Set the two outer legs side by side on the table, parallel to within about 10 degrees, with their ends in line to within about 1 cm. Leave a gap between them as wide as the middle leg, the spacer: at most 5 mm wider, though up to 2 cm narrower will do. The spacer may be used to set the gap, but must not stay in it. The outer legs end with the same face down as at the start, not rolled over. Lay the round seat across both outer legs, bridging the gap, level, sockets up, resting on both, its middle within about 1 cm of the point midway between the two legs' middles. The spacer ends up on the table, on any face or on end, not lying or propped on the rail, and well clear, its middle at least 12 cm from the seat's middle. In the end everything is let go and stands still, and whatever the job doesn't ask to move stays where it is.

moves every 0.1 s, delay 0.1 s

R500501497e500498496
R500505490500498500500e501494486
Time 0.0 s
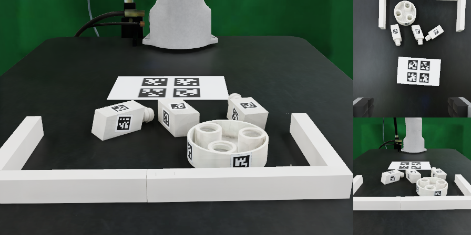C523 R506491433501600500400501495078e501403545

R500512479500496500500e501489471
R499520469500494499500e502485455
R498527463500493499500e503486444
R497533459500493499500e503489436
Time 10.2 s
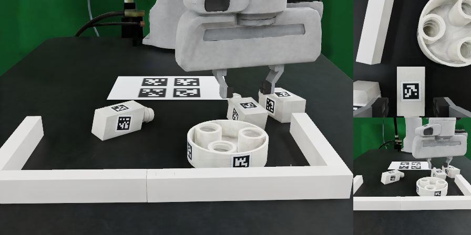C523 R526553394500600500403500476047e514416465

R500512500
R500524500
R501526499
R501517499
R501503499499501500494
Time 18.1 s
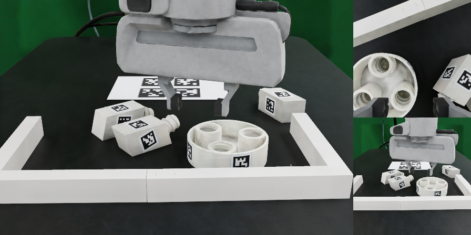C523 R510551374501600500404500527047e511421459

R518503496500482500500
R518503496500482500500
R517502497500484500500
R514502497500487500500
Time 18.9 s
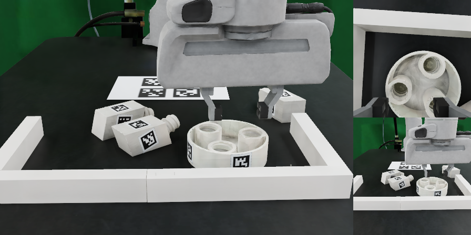C523 R520553372500600500401500490047e513423457

R508501499500493500500
R507501499500494500500
R507501499500494500500
R505501498500495500500
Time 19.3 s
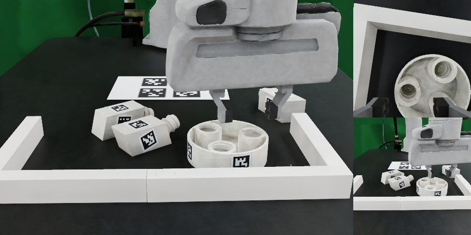C523 R524553372501600500402500480047e513423457

R502501499
hold
hold
hold
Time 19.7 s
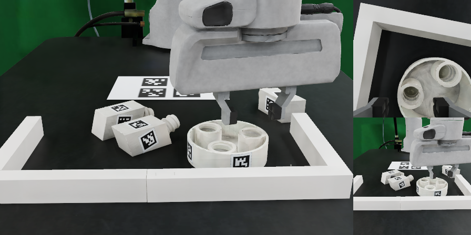C523 R524553371501600500402501478047e513424456

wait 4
R500508500
R500516500500502500500
R500519499
R501515498
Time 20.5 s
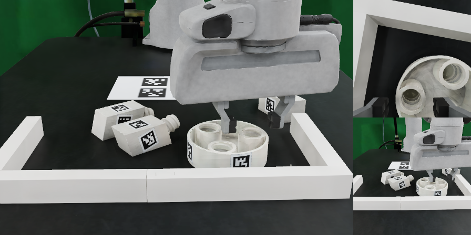C523 R524559372500600500402500480047e514426454

R501509498
R500507499
R500504499500500500494
R500501499500500500494
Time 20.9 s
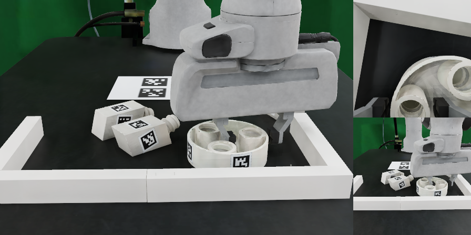C523 R524562372500600500402500480042e514428452

R501499499500500500489
R501500500500500500489
R501500500500500500489
R500500500500500500489
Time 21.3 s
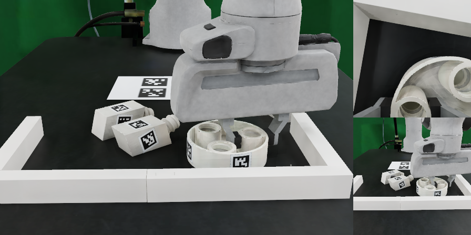C523 R524562371500600500402500480033e514429452

R500500500500500500494
R500500500500500500494
R500493500500500500494
R500486500500500500504
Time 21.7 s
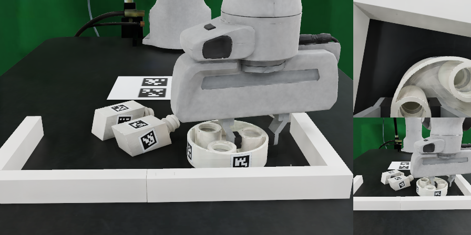C523 R524562371500600500402500480033e514427454

R500468500
R500457501
R500470501
R499492502
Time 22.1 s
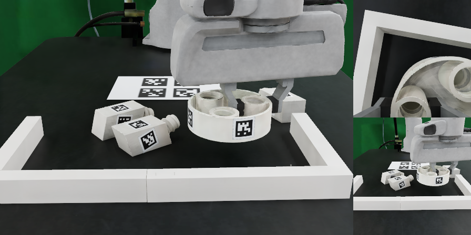C523 R525547371501600500402501480033e513422458

R499507501
R499503499
R500497499
hold
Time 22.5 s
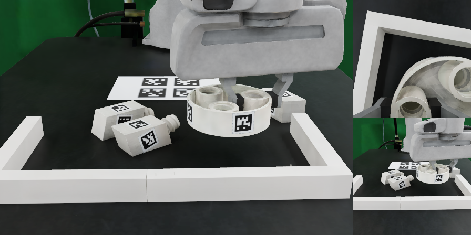C523 R524549371500600500402500480033e513421459

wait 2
R487499507
R474499515
R472499516
R474499515
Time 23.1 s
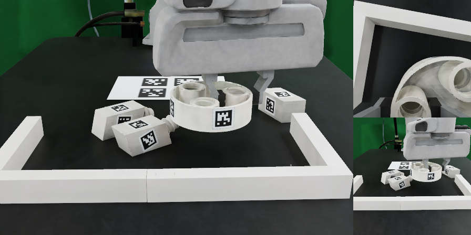C523 R516549376500600501402500480033e510419461

R475500515
R475500515
R475499514
R480499512
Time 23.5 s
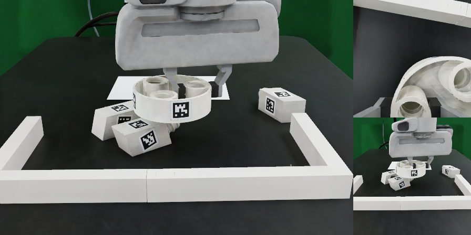C523 R506549382500600501402500480033e506416463

R480499512
R484500509
R490503507
R492505505
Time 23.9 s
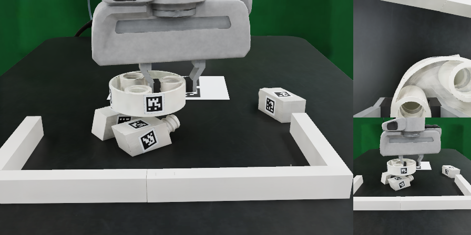C523 R499549386500600501402500480033e504415465

R493506504
R493505502
R495505502
R496503502
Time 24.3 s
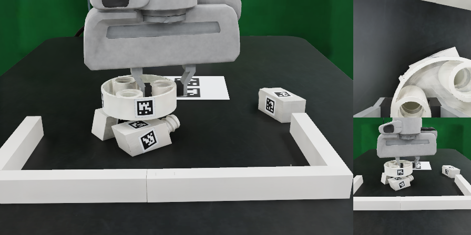C523 R496551387500600501402500480033e503415464

R498505501
R500507500
R500506499
R500502498
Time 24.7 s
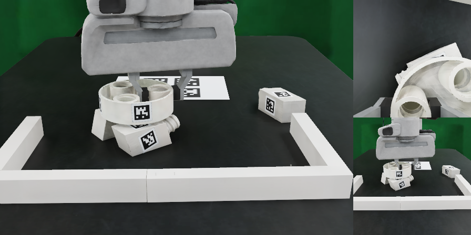C523 R495553388500600501402500480033e502416464

hold
hold
hold
hold
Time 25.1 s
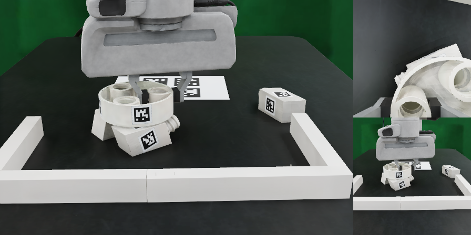C523 R495553387500600500402500480033e502416463

hold
hold
R500500500500500500514
R500500500500500500514
R500500500500500500511
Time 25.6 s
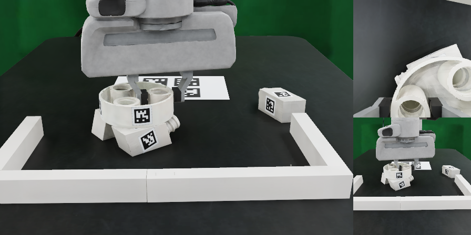C523 R495553387500600500402500480048e502416463

hold
hold
hold
hold
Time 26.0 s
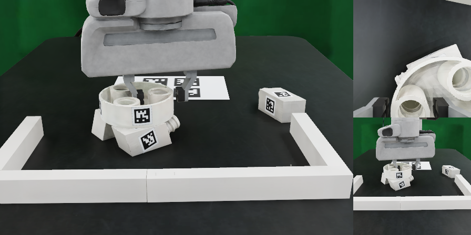C523 R495553387500600500402500480046e502415466

hold
R500483500
R500465500
R499448508500500500532
R497447516500500501532
R498472513500500501518
